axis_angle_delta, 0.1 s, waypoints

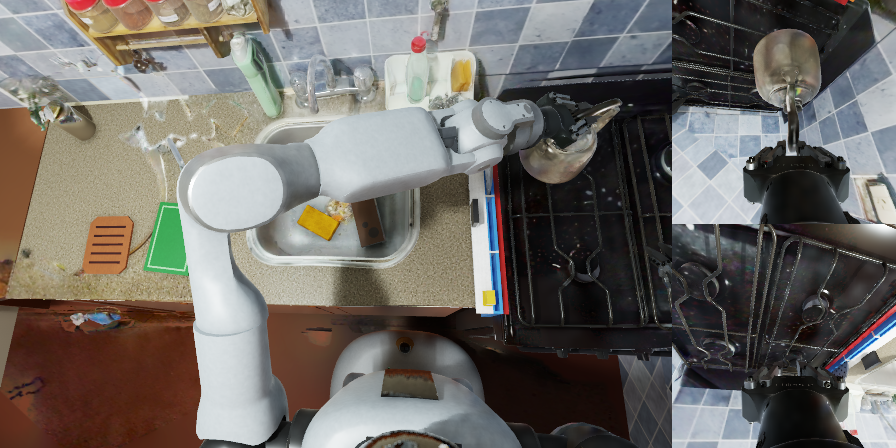R 325 -459 533, 68 17 -71, -25 97 0, 23. L 538 -326 662, 36 -79 -49, 93 37 8, 16. Camera 148 7 1363, 26 16 -95, 3 -99 -16

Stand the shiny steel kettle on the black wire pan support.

right position: 0.1 0.1 0.0; gripper: 2.4
left position: 1.3 -4.6 -2.4; rotation: -0.33 -0.03 -0.94 5.7; gripper: 0.0
